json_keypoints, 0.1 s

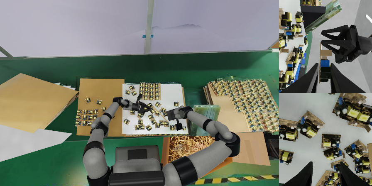R 353 -260 93, 24 7 -97, -26 97 0, 34. L 402 -110 90, -20 -98 2, 2 2 100, 16. Camera 63 -5 1163, 40 -3 -91, -4 -100 1
{"right": {"points": [323.7, -268.3, 209.2, 360.2, -286.3, 93.1, 346.0, -234.2, 93.2]}, "left": {"points": [425.4, 7.7, 87.0, 402.3, -109.7, 107.4, 401.5, -110.3, 71.6]}}

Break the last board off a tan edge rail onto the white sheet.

{"right": {"points": [339.6, -253.0, 215.6, 375.6, -272.3, 99.3, 357.9, -218.9, 98.5]}, "left": {"points": [425.4, 7.6, 86.9, 402.1, -109.8, 99.7, 401.6, -110.2, 79.7]}}
